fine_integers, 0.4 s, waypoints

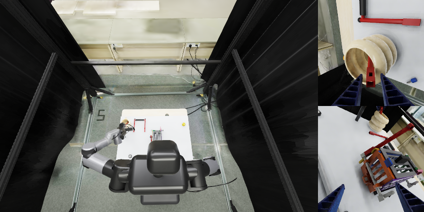R 157 -43 95, 61 73 -32, 73 -35 58, 85. L 418 348 121, 55 -4 -83, -83 -4 -55, 32. Camera 40 -1 1440, 42 -1 -91, -2 -100 1
15662,-4315,9530,-17610,-17123,-17526,8501,41765,34786,12116,-19320,18763,-6192,3198

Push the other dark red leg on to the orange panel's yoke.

15659,-4325,9516,-17596,-17138,-17526,8505,41875,34842,12216,-19302,18762,-6193,0
